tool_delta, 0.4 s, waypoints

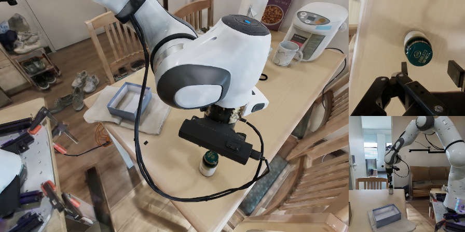R 107 450 241, 2 100 -3, -89 3 46, 62. Camera 581, 0 78 62, 100 0 0

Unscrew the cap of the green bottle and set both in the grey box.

R504489500496498498499
